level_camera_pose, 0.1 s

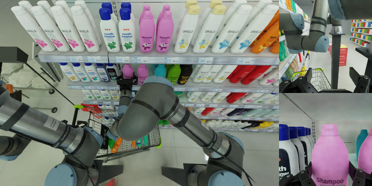R -92 638 561, 3 0 100, 100 1 -3, 78. L -328 759 154, 97 19 -17, -17 0 -99, 87. Camera 755, -2 85 52, 100 2 0
R477660390503500600600501497078 L418690288597519483483500401087

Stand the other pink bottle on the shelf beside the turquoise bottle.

R477660390503500600600501497088 L418690288597519483483500401088
